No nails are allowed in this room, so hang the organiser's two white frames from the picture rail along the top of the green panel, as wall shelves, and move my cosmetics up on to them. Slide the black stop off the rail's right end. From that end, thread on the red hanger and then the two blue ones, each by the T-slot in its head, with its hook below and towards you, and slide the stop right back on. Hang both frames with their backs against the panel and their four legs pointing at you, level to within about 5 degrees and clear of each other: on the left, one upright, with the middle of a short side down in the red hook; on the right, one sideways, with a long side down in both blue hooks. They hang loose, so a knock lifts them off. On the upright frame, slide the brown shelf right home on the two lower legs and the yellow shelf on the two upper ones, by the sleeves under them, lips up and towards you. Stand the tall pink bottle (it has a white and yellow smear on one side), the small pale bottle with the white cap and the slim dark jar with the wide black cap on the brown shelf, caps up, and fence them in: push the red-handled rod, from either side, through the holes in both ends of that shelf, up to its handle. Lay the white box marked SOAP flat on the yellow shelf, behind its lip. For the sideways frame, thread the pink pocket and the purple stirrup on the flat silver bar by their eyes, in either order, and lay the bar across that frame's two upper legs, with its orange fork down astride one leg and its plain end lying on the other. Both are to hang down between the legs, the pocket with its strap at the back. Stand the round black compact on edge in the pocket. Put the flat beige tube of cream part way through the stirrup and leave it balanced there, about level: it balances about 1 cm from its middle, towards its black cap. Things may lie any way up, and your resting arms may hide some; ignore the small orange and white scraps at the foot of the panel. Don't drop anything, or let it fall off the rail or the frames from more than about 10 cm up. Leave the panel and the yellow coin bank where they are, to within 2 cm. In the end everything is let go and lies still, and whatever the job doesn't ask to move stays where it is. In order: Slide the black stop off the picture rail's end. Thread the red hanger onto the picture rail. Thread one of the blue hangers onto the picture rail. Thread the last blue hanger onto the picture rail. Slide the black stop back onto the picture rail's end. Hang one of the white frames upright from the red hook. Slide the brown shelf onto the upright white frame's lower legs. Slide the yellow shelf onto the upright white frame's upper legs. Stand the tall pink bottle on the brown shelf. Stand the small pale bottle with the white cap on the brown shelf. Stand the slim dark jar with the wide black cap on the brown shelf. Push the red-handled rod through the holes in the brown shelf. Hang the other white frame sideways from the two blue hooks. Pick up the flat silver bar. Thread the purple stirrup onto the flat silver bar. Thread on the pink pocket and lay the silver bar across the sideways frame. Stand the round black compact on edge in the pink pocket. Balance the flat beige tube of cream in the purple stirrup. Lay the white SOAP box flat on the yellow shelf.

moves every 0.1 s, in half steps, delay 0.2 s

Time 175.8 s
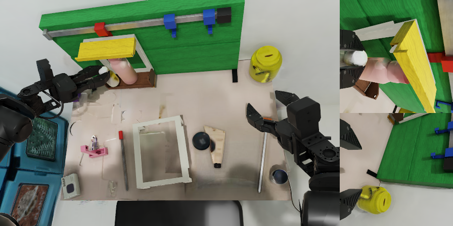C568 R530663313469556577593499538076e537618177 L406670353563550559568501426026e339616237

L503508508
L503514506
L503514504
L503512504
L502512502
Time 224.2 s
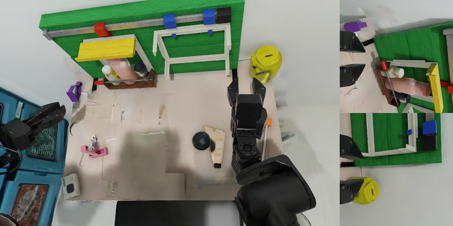C568 R522662325510544589599501488041e534622183 L370664319538556574589500454023e348620187

R550604423476508503508
R548602425478508503508
R547598427478508503505
R533570447482506502500
R523546465488504502500
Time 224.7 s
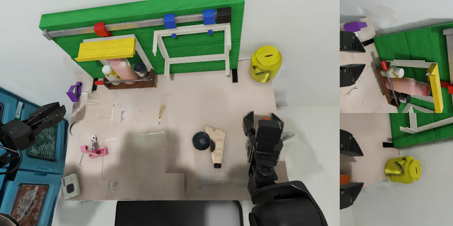C568 R534688306515561578598500481053e533619175 L370664319538556574589500454023e348620187

R510522483
R503510490
R497502496
hold
hold
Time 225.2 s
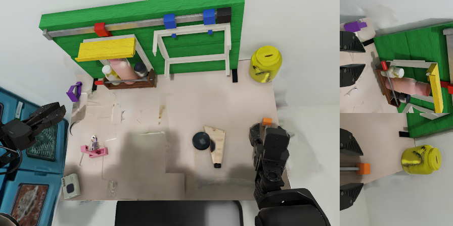C568 R539696300517566573598499478054e533618174 L370664319538556574589500454023e348620187

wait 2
R501504506
R503508510
R505518520
R504524528
R504524530
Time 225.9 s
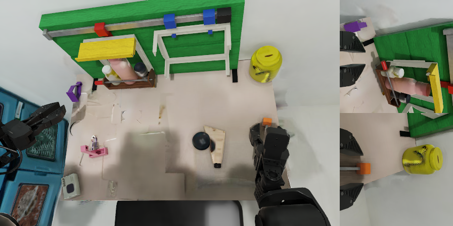C568 R539698301517566573598499478054e532619175 L370664319538556574589500454023e348620187

R504520528
R502512518
R500506512
R499504506500500500484
R501502504500500500484e513498506
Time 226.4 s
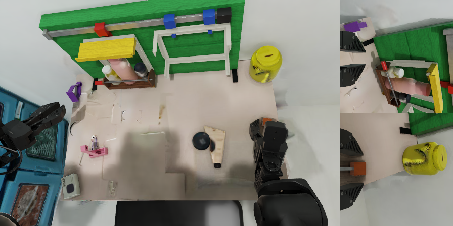C568 R540703306517566573598500478054e532622181 L370664319538556574589500454023e348620187

R501500504500500500460e513496506
R501500504500500498460
R500500502500500500467
R500502500500500500475
R502502500500500500475
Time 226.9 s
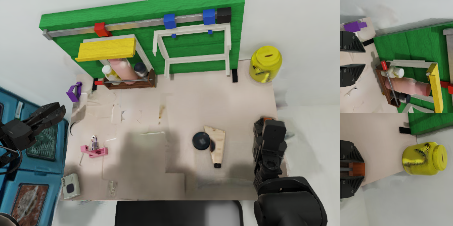C568 R540703307517566573598500478026e533622182 L370664319538556574589500454023e348620187

R502502500500500498475
R500490500 L515498494499500496500
R498480500 L531496488499500490500
R484460502503500506490 L565492473497498480500
R470448502503500510490 L588490462496496472500
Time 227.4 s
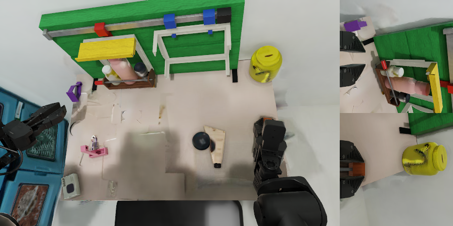C568 R540702307517567573598499478026e533622181 L372664318539555574589498454023e350621186

R442440504502500516490 L607488453493496467500
R416438505503498520490 L610486451491494465500
R400432509505496524490 L614484450489494465500
R392432506504494528490 L612486451487496465500e531486461
R390432507502492528490 L612484451485496466500e518482465
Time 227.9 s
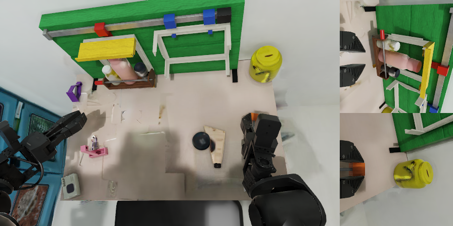C568 R523687308505567574597515479026e531621178 L399661307550546573586469460023e364622176

R392432508501490526490 L612488447482498470500
R391428513503488524490 L616486446478498469500
R390426511501488524490e499514524 L614484450478498469500
R394430510501486522490e507514533 L614482450476500471500e512492486
R401434511503484520490 L614482448474502471500e501494492
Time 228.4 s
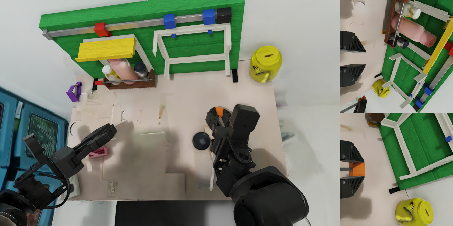C568 R497672309485566574592537487026e527623179 L424658295559543568576442471023e373620169

R427452510502486514490 L614486446472506473505
R453466508501490510490 L614484448470506474505
R478482505 L605482458473506477500e525512509
R494492503e524496511 L598482463475508479500e512514517
Re530492510 L581496473480508487500
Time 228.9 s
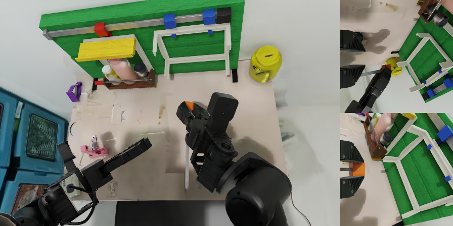C568 R478660310468562572587549496026e527626186 L453655282571544556559420488026e382620167

L569502489487506492500
L546504500493504495500e489518526
L529504506e467518527
L512506502
Re511498505 L506498499
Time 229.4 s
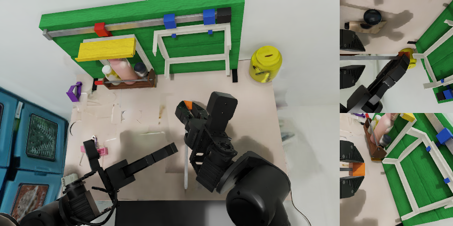C568 R478660310467562572587550497026e530626187 L469655278577544547551414498027e385624171

Re511498505
hold
hold
hold
hold
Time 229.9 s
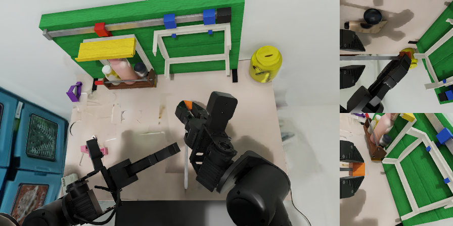C568 R478660311468562572587549497026e531625187 L470655278577544546551414497027e383625173

hold
L505502505
L511506507
L522514511e481514525
L530518516500498498500e479520535
L532518514
L530516512
L519510509e482514529
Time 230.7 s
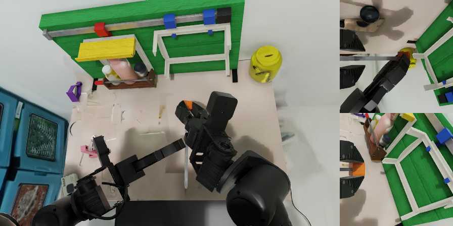C568 R478660311468562572587549497026e531625187 L475658282577543547550413498027e380627178

L511506505e466510529
L508506499500502500496
L506502499
L504502499500502500473e470504520
L504500499500502500475e463506525
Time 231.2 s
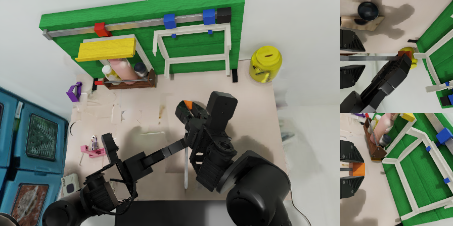C568 R478660311468562572587549497026e531625187 L478660284577543547550413498026e377630183

L502502498502502502485
L503502496500500500490
L503500496500500500490
L503500496500500500490
L504500497
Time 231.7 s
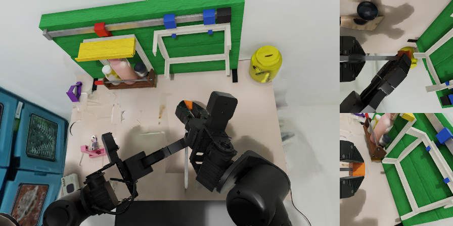C568 R478660311468562572587549497026e531625187 L478660284577543547550413497010e373631186

L504500497
L504500497
L503500496
L501500496
L502500498
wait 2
L501500496
R498500500500500500514 L502500498
R500500500500500500511
R501496494500500500509
R507490489 Le474502520
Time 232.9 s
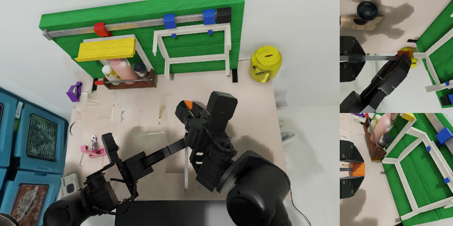C568 R478660311468562572587549497030e532625187 L478660284577543547550413497010e373631186

R513482478502500498500 Le471502522
R518478469503498496500
R516478470514492486500
R515480476525486476500
R505488475534478469500 Le485500512
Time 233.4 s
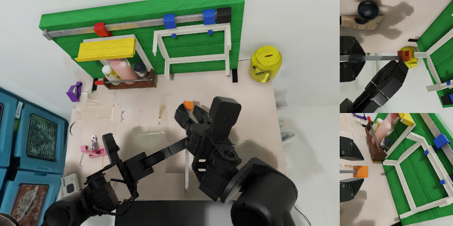C568 R480654306469559575589545502035e536620181 L478659283577543547550413497010e369631189

R503494477540474464500 Le482500515
R499500474539472462500
R499502476539472462500
R499504476539472462500
R503504477541472462500
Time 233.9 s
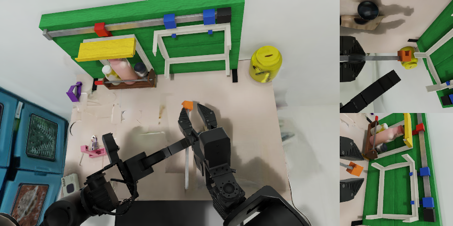C568 R482649304467539586594512531035e546609174 L478660283577543547550413497010e367631191

R504504481541472462500 L494494501499506494490
R506502483541472460500 L488486500496512488490e466498529
R506500485543472460496 L473474506495522480490
R509496489545474462500e517498524 L466460505492530471490
R509496491545474462500e515500524 L453456512491534467490
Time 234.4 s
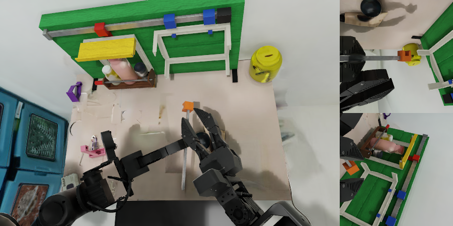C568 R481646298452515587577459549035e556602178 L477656281586536537540408496010e361630197

R511494492545474462500 L453452510491538465490
R511492494545474460500 L453458512491536467490
R511490494545474460500 L459460512492534469490
R509488493545474462500 L471474508493524479490
R509490495545474462500 L481484507496516486490
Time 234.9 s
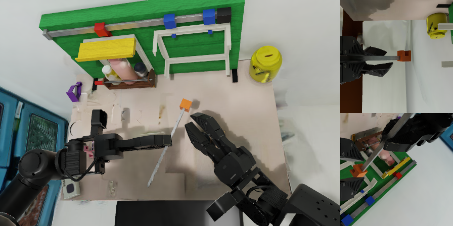C568 R482644295436502577547421541032e561601185 L468644281599509506509400497010e349628215

R507490495545474462500 L492492499497508492490
R507488495546474464500 L498498502
R498488502538478471500
R489490510529484476500
R483492512517490488500
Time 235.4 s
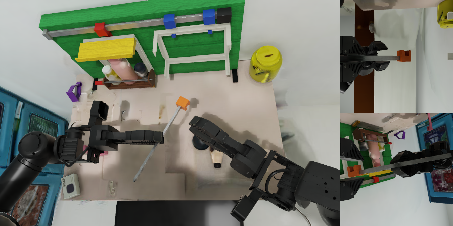C568 R482642292419498559509401510032e567598194 L464641282600500496500400500010e349627225

R483492512507496495500
R491500507
R496498503
hold
hold
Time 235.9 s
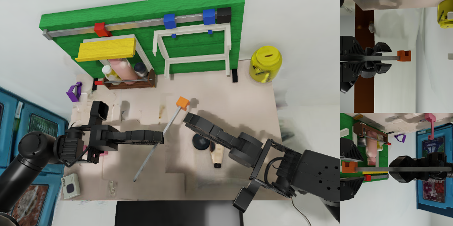C568 R479641294416500554500400500032e567599198 L464641282600500496500400500010e349627225

R495500505
R489500508
R480500515
R472498520
R472498520
R476498519
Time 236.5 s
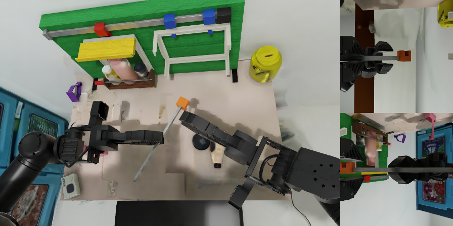C568 R476641296416500554500400500032e566601199 L464641282600500496500400500010e349627225

R486500514
R493498509
R497500504498500500491
R498500502498500500491
R498500502500500500470
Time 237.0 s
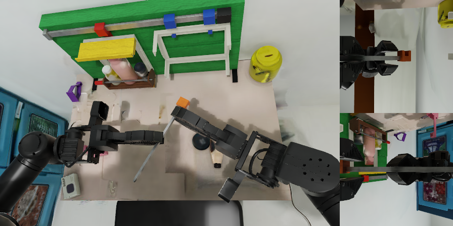C568 R472641299416500554500400500031e563605201 L464641282600500496500400500010e349627225

R498500500500500500474
R500502500500500500484
R500500500500500500491
R500500500500500500491
R500500500500500500491
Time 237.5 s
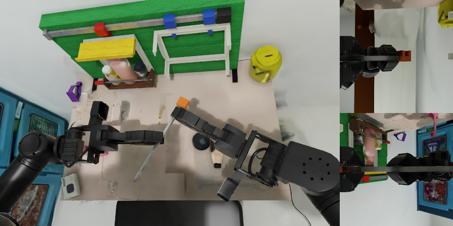C568 R471641299416500554500400500010e563605201 L464641282600500496500400500010e349627225

L500500500500500500514
L500500500500500500511
L492500499500500500509
L484500500
L464502505
L451502509502500502500
L438514522506498513500
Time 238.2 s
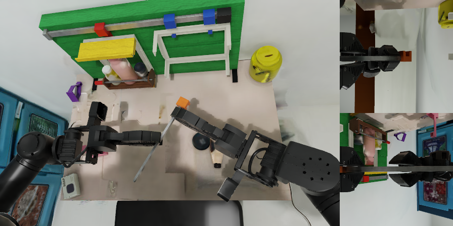C568 R471641299416500554500400500010e563605201 L462641282600499496499400500020e347626225

L432522531511496519500
L420528547516496528507
L411534556517494536507
L400536566519492540508
L394538565519494540505
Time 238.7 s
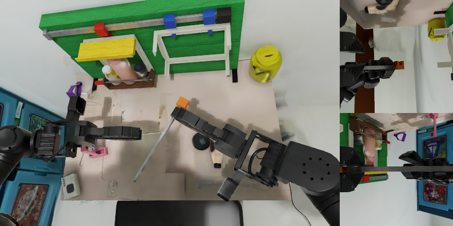C568 R471641299416500554500400500010e563605201 L445646289599516498516402493023e338618226

L390536567520492542506
L388538570518490542500
L390536567516490540505
L388536566516490542500
L388536566514488543505e487476508
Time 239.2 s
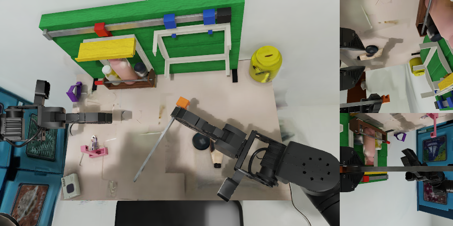C568 R471641299416500554500400500010e563605201 L418657304586551509551416480031e327606230

L390536569514488541500e493486509
L393536571511488539506
L393536571512486541505
L397540572510486541506
L401542574510486541500
